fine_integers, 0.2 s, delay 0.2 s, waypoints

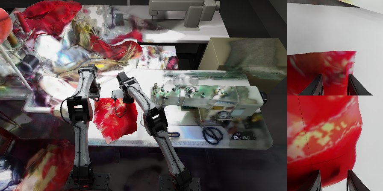R 480 73 42, 25 11 -96, 96 9 26, 31. L 481 276 34, -6 0 -100, 99 10 -6, 30. Camera -120 -45 984, 56 2 -83, 4 -100 1
47988,7293,4221,20092,22358,3819,3075,48138,27558,3435,-20788,-22996,671,2984

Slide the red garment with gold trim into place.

48844,6798,4420,19969,22054,3929,3030,47621,27910,4362,-20921,-22859,683,2982
